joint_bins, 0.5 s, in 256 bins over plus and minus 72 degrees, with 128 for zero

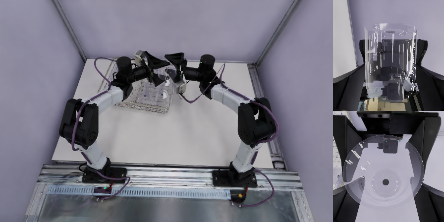R joints 24 106 75 28 -56 -92, 437 23 296, 17 99 -2, 2 1 100, 82. L joints -17 99 66 32 45 -90, 406 25 292, 47 -88 -1, 2 0 100, 82. Camera -150 14 889, 50 1 -87, 3 -100 1

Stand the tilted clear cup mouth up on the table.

128 128 127 130 128 129 163 128 128 128 129 128 128 255
